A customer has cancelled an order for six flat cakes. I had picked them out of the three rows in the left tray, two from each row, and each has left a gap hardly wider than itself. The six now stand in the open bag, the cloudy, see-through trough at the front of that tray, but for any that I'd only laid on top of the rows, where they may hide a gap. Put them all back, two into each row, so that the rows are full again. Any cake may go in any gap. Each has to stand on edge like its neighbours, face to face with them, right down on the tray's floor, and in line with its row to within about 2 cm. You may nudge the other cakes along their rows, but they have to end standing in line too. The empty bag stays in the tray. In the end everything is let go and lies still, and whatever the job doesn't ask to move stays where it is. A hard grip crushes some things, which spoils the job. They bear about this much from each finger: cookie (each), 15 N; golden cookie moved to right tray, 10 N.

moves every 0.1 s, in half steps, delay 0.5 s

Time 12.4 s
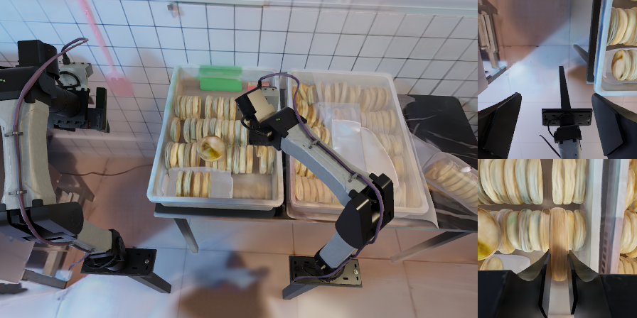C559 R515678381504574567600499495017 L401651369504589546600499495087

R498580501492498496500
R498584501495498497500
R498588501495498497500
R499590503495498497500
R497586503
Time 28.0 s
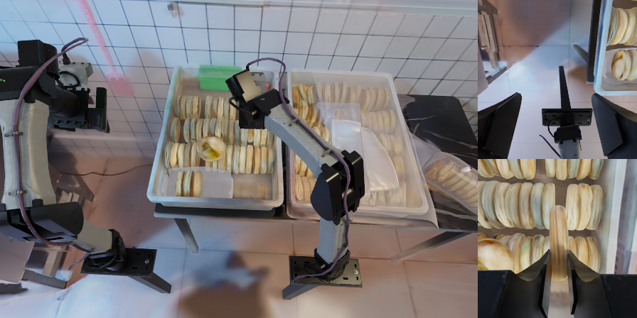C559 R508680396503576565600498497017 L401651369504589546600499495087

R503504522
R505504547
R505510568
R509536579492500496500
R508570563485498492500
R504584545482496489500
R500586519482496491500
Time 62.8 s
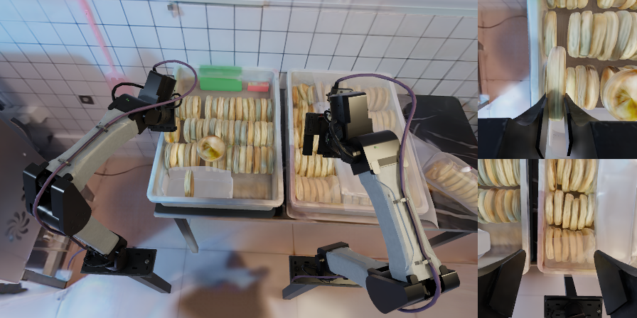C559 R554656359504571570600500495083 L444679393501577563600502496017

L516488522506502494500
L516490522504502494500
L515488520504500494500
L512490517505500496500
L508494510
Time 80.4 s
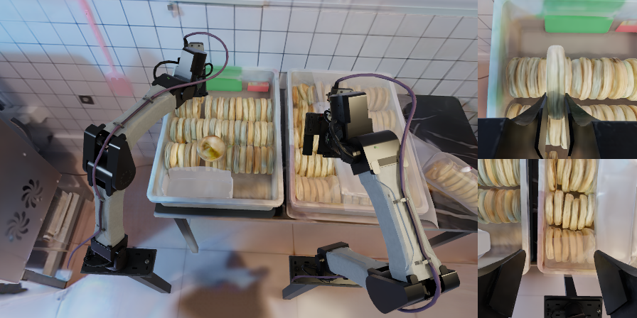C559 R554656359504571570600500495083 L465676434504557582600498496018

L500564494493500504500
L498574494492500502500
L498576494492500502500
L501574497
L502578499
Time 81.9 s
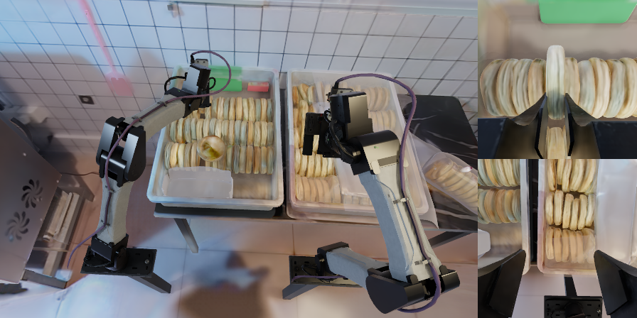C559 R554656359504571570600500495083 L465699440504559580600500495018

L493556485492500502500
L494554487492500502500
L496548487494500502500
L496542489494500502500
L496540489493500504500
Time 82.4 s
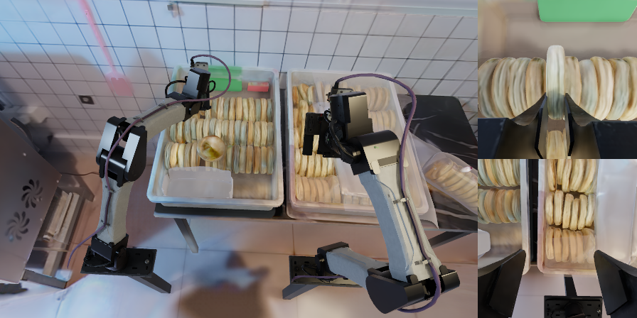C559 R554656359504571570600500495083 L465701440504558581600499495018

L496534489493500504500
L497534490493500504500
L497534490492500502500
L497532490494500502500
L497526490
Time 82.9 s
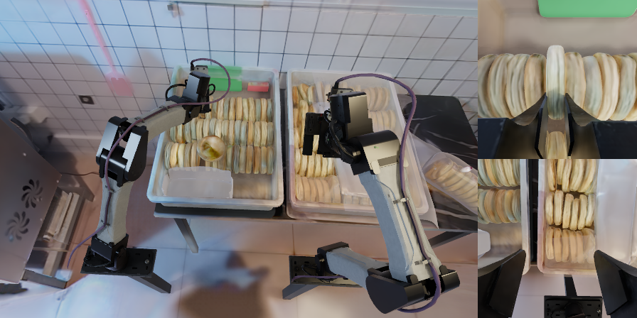C559 R554656359504571570600500495083 L465704439504558581600499495018

L498514494
L498512494
L498510492
L498510492
L498510492
L498510492
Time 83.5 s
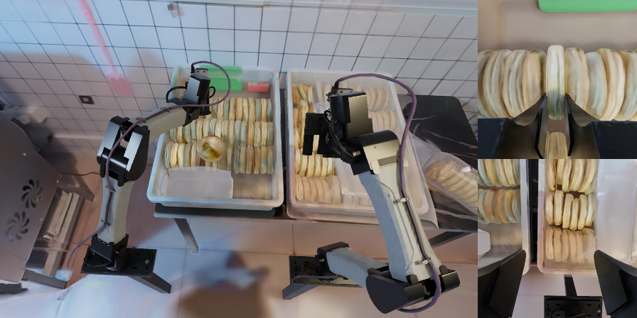C559 R554656359504571570600500495083 L465707439504559581600499495018

L498510492
L498510492
L498510492
L498510492495500504514
L498510492495500504508
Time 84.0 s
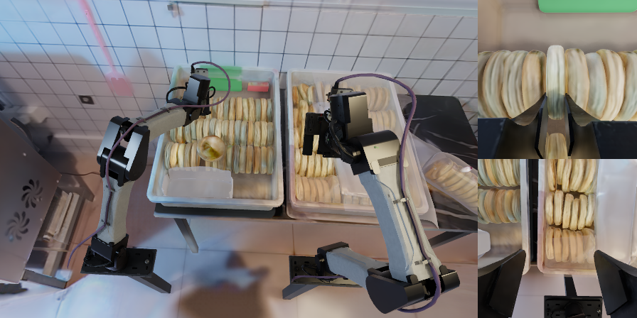C559 R554656359504571570600500495083 L465707439504559581600499495018

L498506494
hold
L503470503
L503446503
L503416497
L506386494507500496500
L506356481510500497500
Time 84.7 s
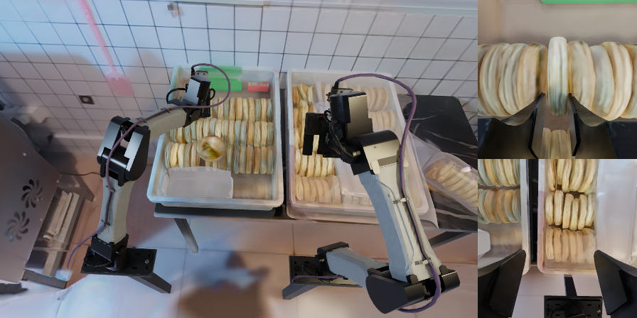C559 R554656359504571570600500495083 L464710437503561579600501495027

L505330471514502498500
L505340482518500496500
L512354471520504502500
L512382458520506510500
L510408446519514525500
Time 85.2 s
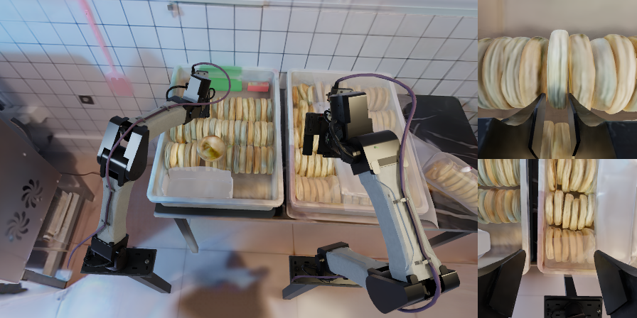C559 R554656359504571570600500495083 L463709435502566575600503495026

L506422441520518536500
L502430441522520541500
L498432444523520545500
L499428446527522544505
L504420446530522541505
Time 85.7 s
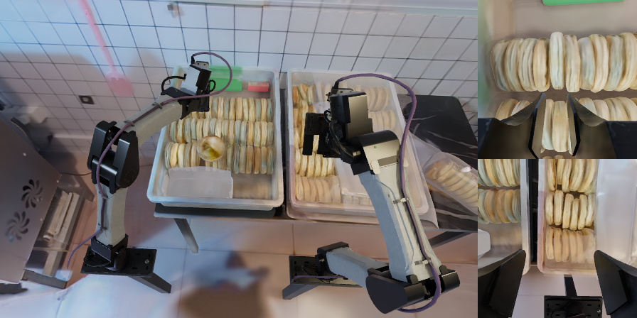C559 R554656359504571570600500495083 L465693429503564577599506492026

L505418446534522539505
L506418448534522539500
L508420447533522538500
L506422448533520538500
L505424446531520538500
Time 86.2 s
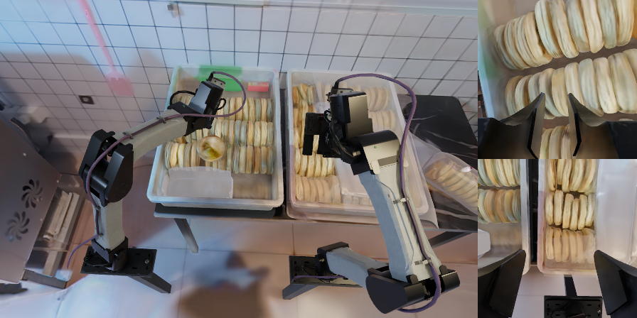C559 R554656359504571570600500495083 L467694414498564577591533474029

L505424446531520538500
L507428443531520536505
L506432441529520537505
L505434439529520537500
L504436440529518537500
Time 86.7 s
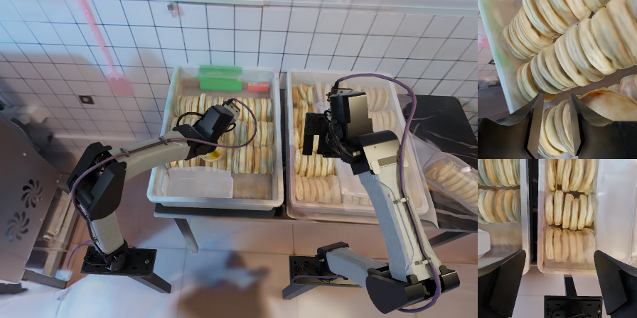C559 R554656359504571570600500495083 L470692399497557582571559461032

L503436438526518536500
L503436438526518536500
L503438438526518536505
L501442439526518536505
L498452448526516534500
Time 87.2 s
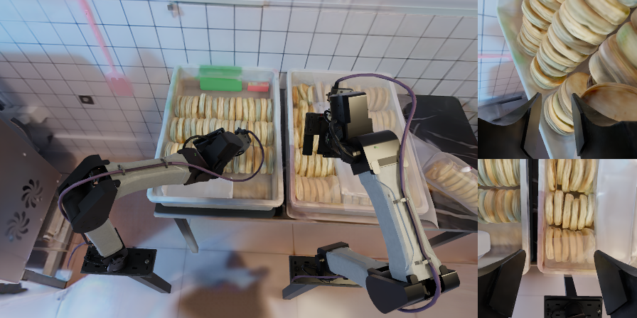C559 R554656359504571570600500495083 L473690385498549587542579456037

L497460459524514530500
L495474478522506516500
L496482493518500505500
L497486503515496495500
L500484506514496491500
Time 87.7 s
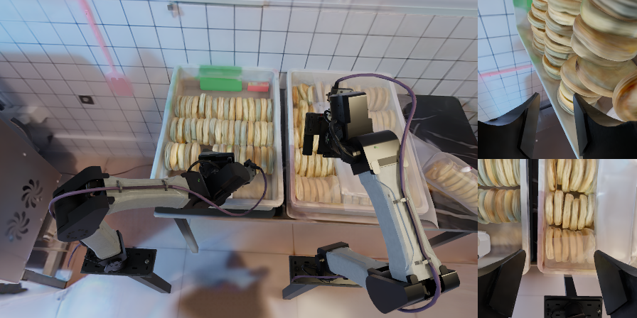C559 R554656359504571570600500495083 L476689372502543590512589457041

L502490506512496492500
L501492508511494494500
L501494508511494494500
L499494509511494494500
L499494509511496494500
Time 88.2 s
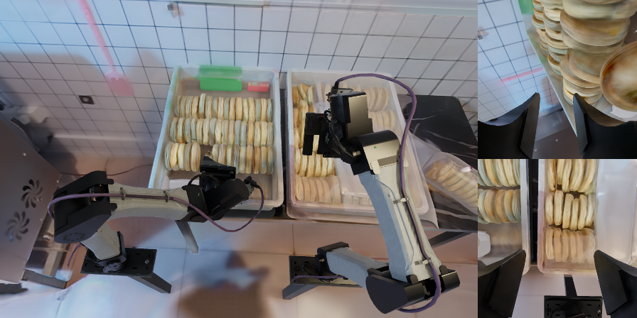C559 R554656359504571570600500495083 L476691366503539592494592462041

L499494509511496494500
L499492509510494492500
L499486509510494492500
L499480509508494493500
L496478508508494493500
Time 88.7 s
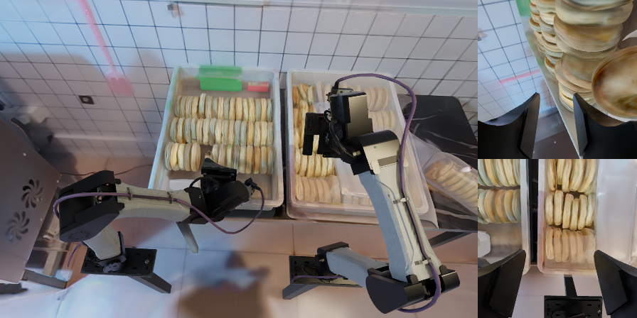C559 R554656359504571570600500495083 L477694366504538592494592462041

L494478508509494495500
L494478508509494495500
L496480506507494496500
L495484504505496496500
L499488503
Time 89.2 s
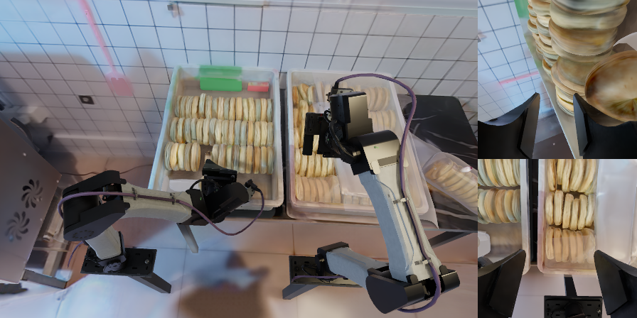C559 R554656359504571570600500495083 L477696367505537593495593463041

L501490502
L500492500
L502492499
L502494499
L502494499
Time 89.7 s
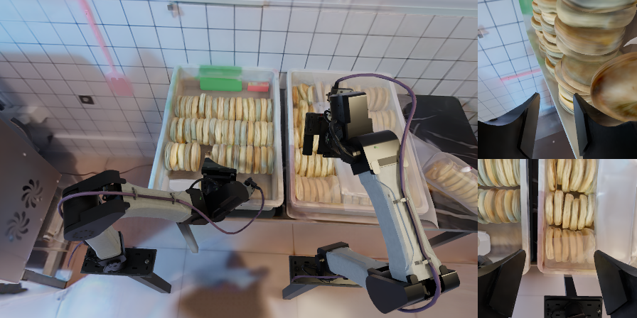C559 R554656359504571570600500495083 L477695367503535594496594465041

L502494499
L502494499
L502494499
hold
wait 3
L497494497487502492500
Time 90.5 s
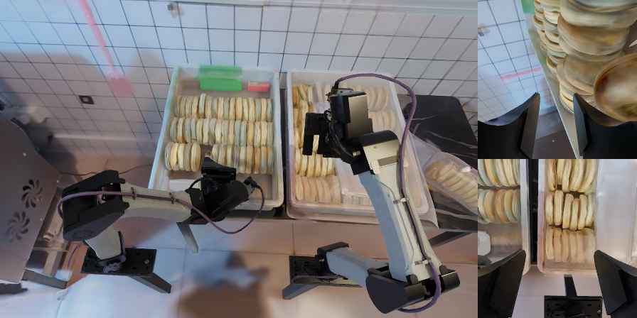C559 R554656359504571570600500495083 L477694368503534594497594466041

L491490492474504483500
L488486489462506474500
L487490485457508470500
L486506482451510472500
L484518478446512476500
L484524476443512474500
L485524473445512472500
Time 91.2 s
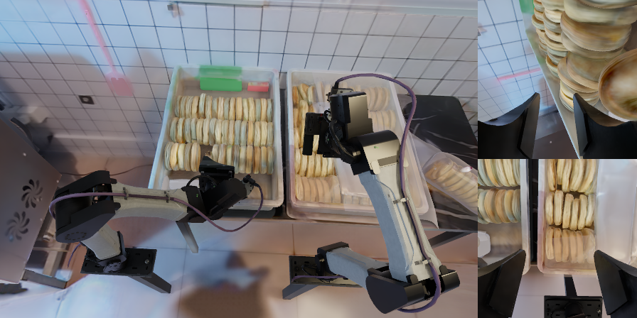C559 R554656359504571570600500495083 L476691367505538592502592462041

L489526472445514472500
L497526472444514470500
L502524474444516470500
L506522473443516468500
L505520471445516465500
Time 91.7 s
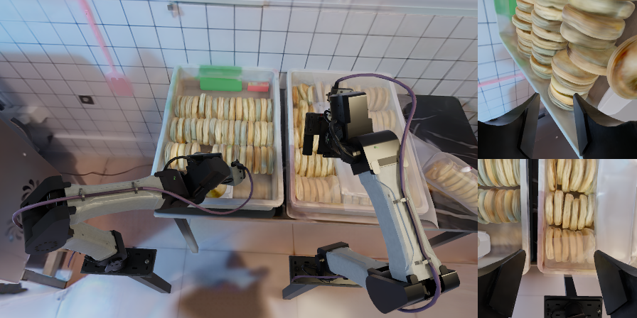C559 R554656359504571570600500495083 L470687367517557581517579441041

L507518468444516464500
L508516466444518464500
L510514465445518461500
L512512465445520461500
L511512463445520461500
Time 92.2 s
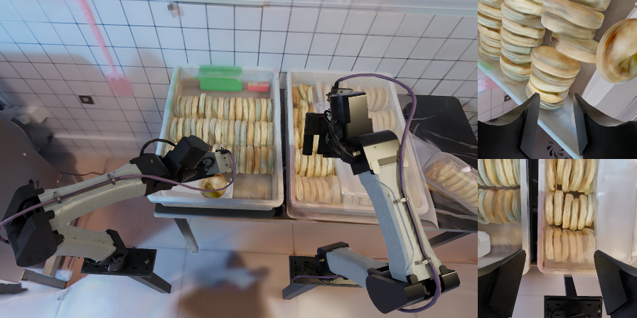C559 R554656359504571570600500495083 L465689367530573562527556422041

L514510464445522459500
L515514463445522461500
L517520463443524462496
L519520460443524460500
L519516462442522458500
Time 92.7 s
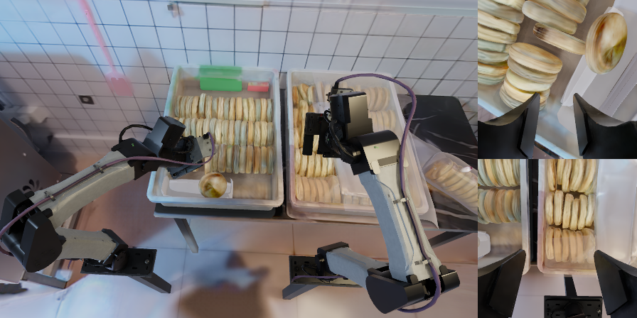C559 R554656359504571570600500495083 L461692367546579541534526410041

L519512462444522457500
L519516462452520461500
L519522462457518466500
L526528462465514471500
L529530465471512476500
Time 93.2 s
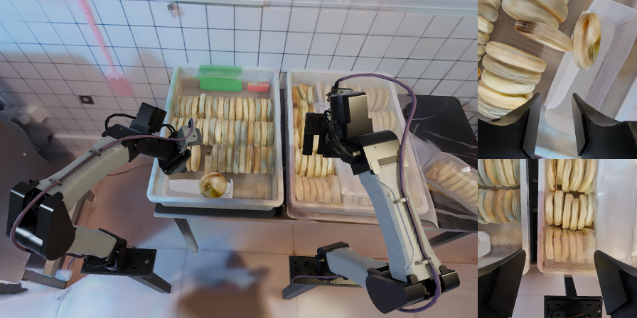C559 R554656359504571570600500495083 L458694366562576517532495406038

L529532467474510479500
L524530469475508483500
L523530474478506484500
L524528475480506483500
L525528475480506483500
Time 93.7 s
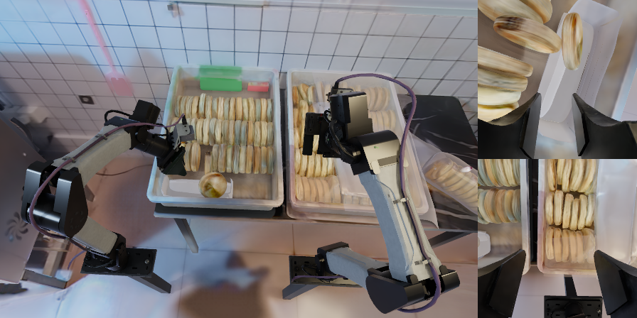C559 R554656359504571570600500495083 L458698365573568500525473407038

L525530473478506484500
L525530473479506486500
L523528474479506486500
L520522472480504485500
L519518473480504485500
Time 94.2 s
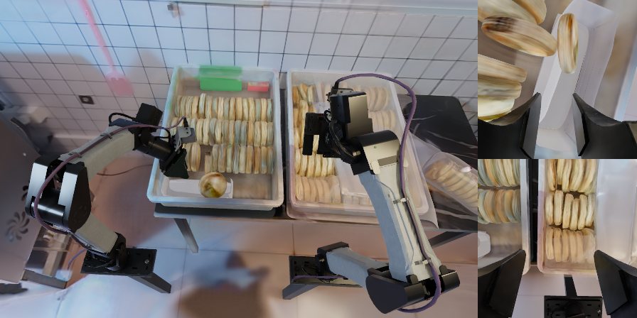C559 R554656359504571570600500495083 L460702364575566496522469408038

L518514471481504487500
L519512473481504487500
L516512472479504488500
L516512472479504488500
L514510472482504489500
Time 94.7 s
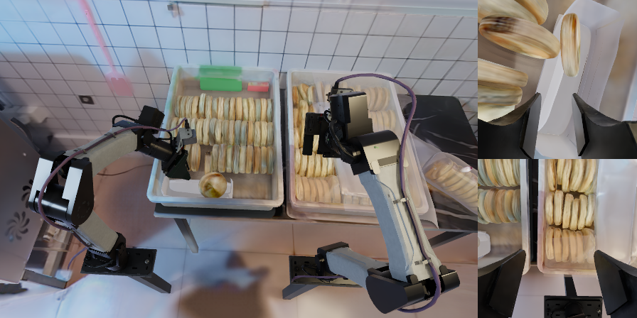C559 R554656359504571570600500495083 L461705364576565495521467408038

L512504479487502492500
L508498487492502494500
L506496494
hold
hold
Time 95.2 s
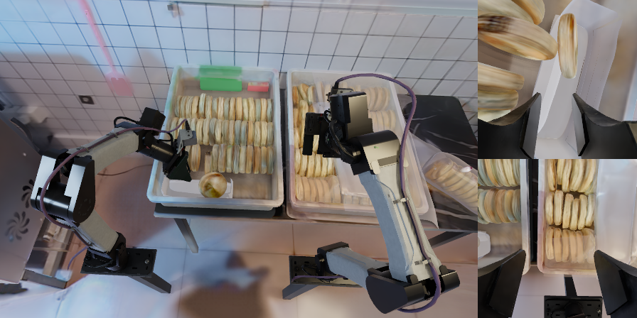C559 R554656359504571570600500495083 L461706363578562492520463409038

hold
hold
L506504498
L511508494
L516512491
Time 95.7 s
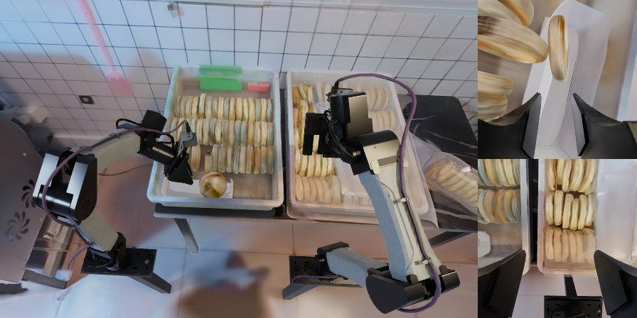C559 R554656359504571570600500495083 L463707361580559488518458411038

L515516489
L519520494
L521518501507498502500
L517512507507498502500
L514514512507496502500
L510516511507496502500
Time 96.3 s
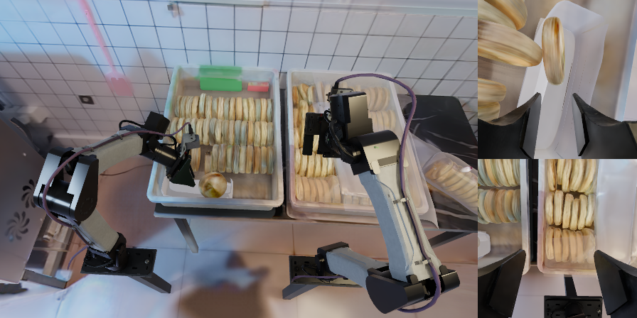C559 R554656359504571570600500495083 L465708359580559486517456412038

L511520509506496504500
L507518508506496504500
L508518510506496504500
L508520510506496504500
L505518509506496504500
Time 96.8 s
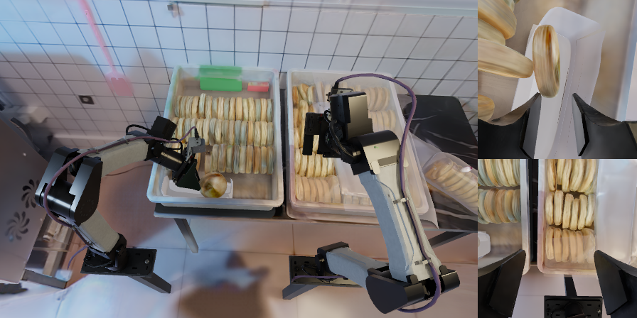C559 R554656359504571570600500495083 L469709357580558485515456411038

L502516508506496504500
L501514510506496504500
L499512511506496504500
L499512509506496504500
L497510509506496504500
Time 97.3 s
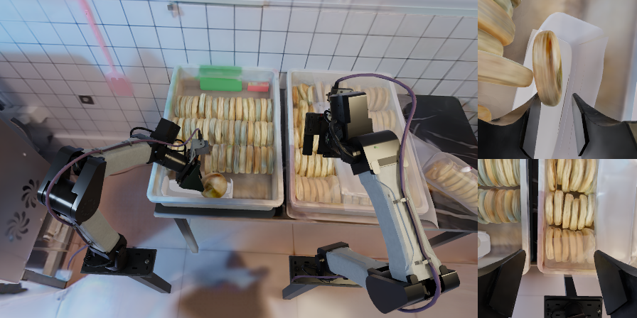C559 R554656359504571570600500495083 L472711357581557486515456411038

L494510508506498504500
L495508510506498506500
L495508510506498506500
L496508508504498505500
L498506507
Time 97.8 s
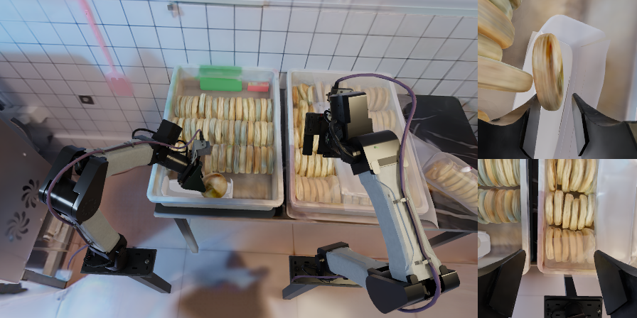C559 R554656359504571570600500495083 L473712357581557486516456412038

L499504504
hold
hold
hold
hold
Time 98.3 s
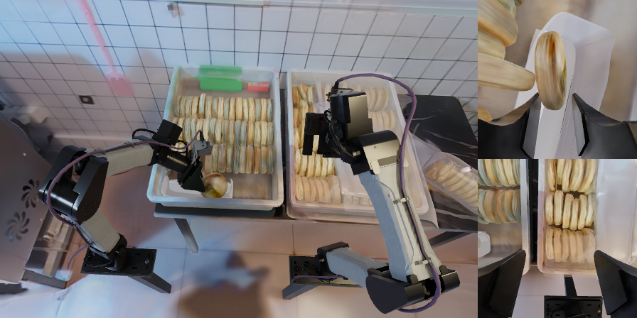C559 R554656359504571570600500495083 L472713357580559487517457411038

L500498500500500500495
L502498499500500500495
L502498499500500500493
L502498499500500500493
L501496502502500499493
L501496502502500499493
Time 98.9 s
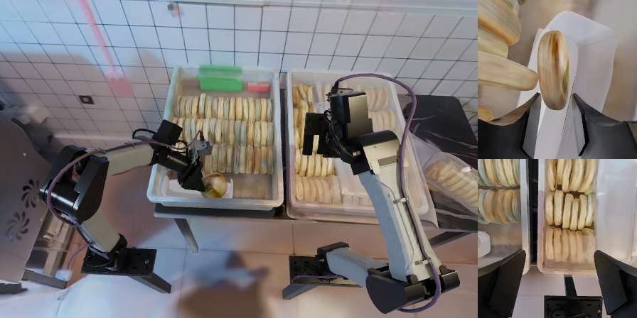C559 R554656359504571570600500495083 L472714358579560488518458411038

L501494502502500499493
L501494502502500499493
L501492502502500499493
L501492502502500499493
L501492502502500499494
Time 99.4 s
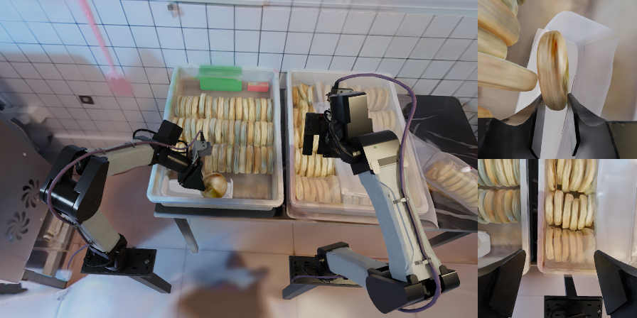C559 R554656359504571570600500495083 L472714358579560488518458411026

L501492502
L501492502
L501492502
L501492502502500499507
L501492502
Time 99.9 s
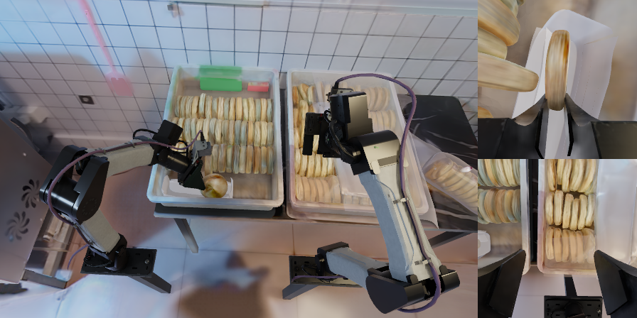C559 R554656359504571570600500495083 L472714358579560488518458411017

L499480498
L501468496
L501458496
L501452496
L499436496
L494424496
L491412497
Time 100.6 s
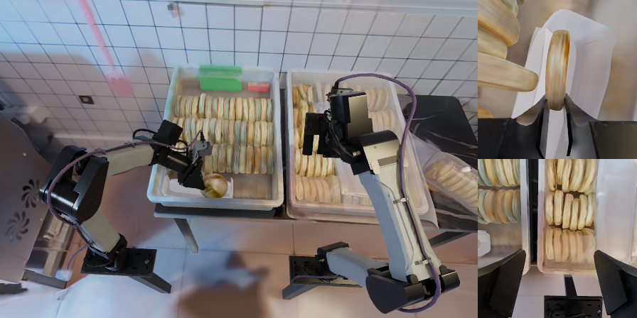C559 R554656359504571570600500495083 L472713358579560488518458411016

L488406495
L481410494
L475414494493502498500
L467430496493488504500
L467442496492476509500
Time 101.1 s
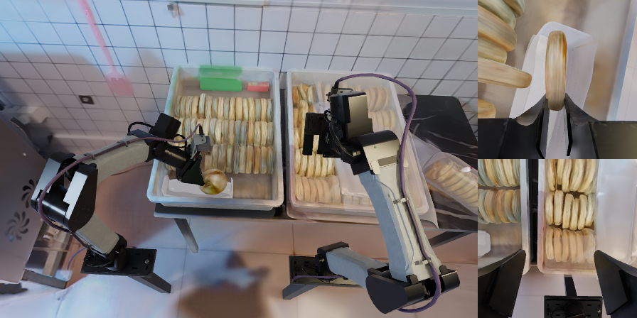C559 R554656359504571570600500495083 L472705358579560489518460410016

L465452497494464515500
L463456508495456518500
L460462519496450520500
L457466524496446520500
L454470528497444522500
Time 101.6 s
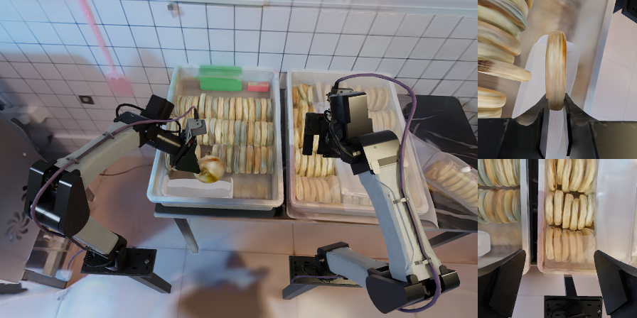C559 R554656359504571570600500495083 L470688360579561492521462410016

L450470529499444521500
L451472531500442521500
L451476531500442521500
L451480531503442522500
L453480530503442522500
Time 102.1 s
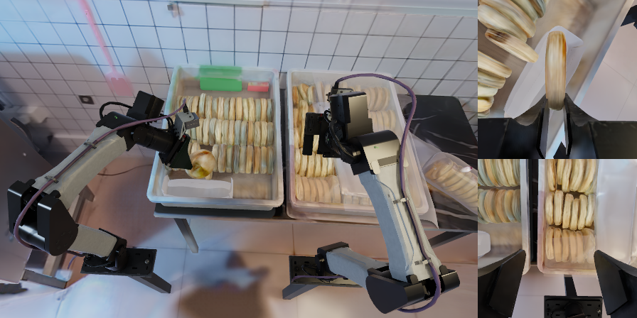C559 R554656359504571570600500495083 L464682360571570509546465418016

L451480531505442522500
L452480528505444522500
L450480529507444523500
L450480529507444523500
L452480528507446523500
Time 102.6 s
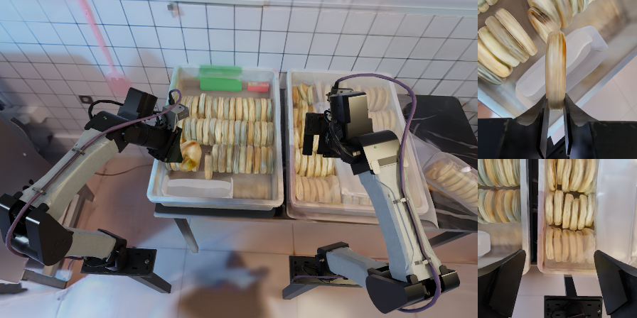C559 R554656359504571570600500495083 L455679365554579529573473438016

L456482527506450519500
L460486526506456517500
L471494520504468513500
L475498519502472514500
L477498520502472514500
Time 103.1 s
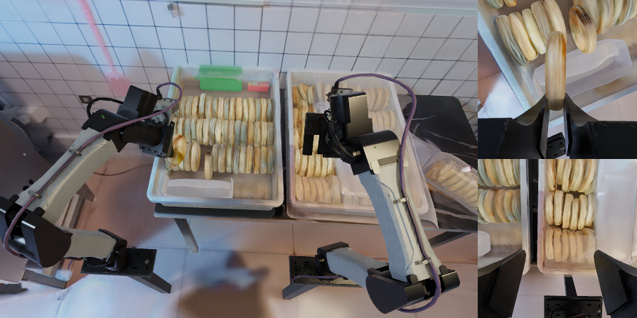C559 R554656359504571570600500495083 L448678368532585543591485463016

L476496523502470514500
L474496523504470513500
L475496521504474511500
L480498517503482510500
L488498514502488508500
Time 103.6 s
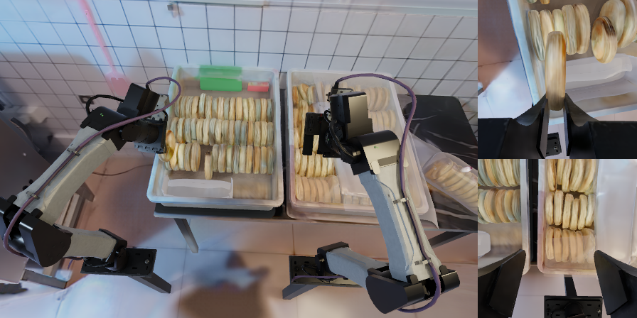C559 R554656359504571570600500495083 L442676369516586549598493481016

L490498514504490507500
L492496513504492505500
L494496513504494505500
L495498512503494503500
L496500508
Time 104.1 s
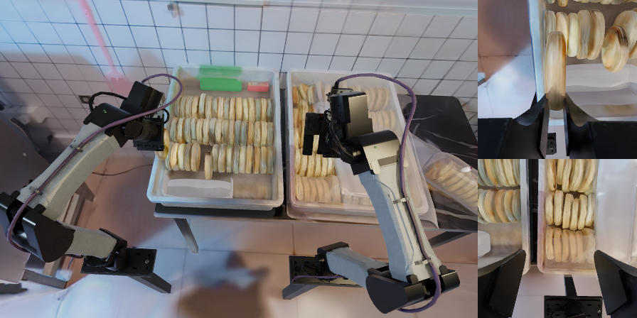C559 R554656359504571570600500495083 L440675371506586550600497492016

L497500505
hold
hold
hold
hold
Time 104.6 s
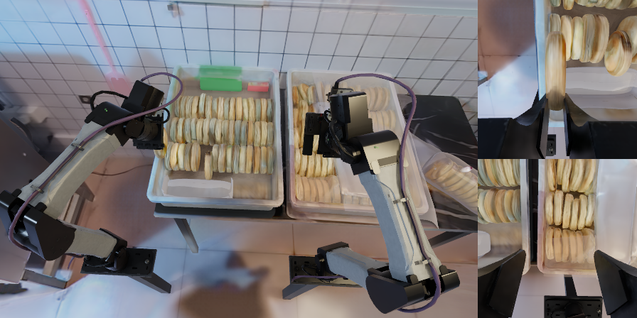C559 R554656359504571570600500495083 L439675372503586551600499496016

R480510504
R460518507
R437528512500500500495
R426538518500504500495
R430538523502508499495
R430536525504510501495
R430532525507512502495
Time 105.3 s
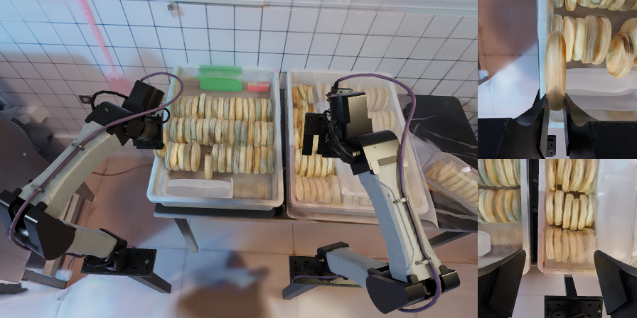C559 R553656359503571570600500496083 L438675372502586551600500496016

R426532526507512502495
R425534527507512502495
R425536527506512500495
R424536525506510500495
R422534525507510502495
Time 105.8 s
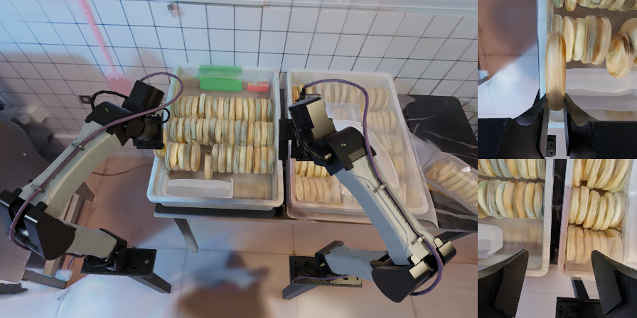C559 R537663360501573568600498501075 L438675372502586551600500496017

R420528526508510504495
R418524527509510503495
R416518527510508505495
R414516528510508505495
R416516527510508505495
